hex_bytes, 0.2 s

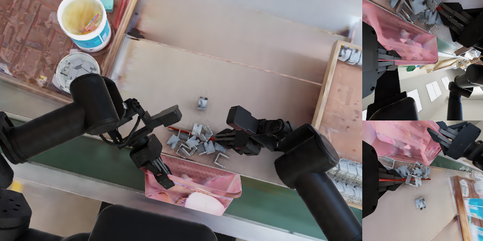R 111 1085 125, -65 76 4, 29 20 94, 6. L -33 1009 10, 53 37 -76, -13 -85 -51, 3. Camera 1111, 0 99 16, 100 0 0

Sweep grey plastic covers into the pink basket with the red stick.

7CF6C38338BC7EC83AFFF8047FC7F67FF7FE7FEFFF
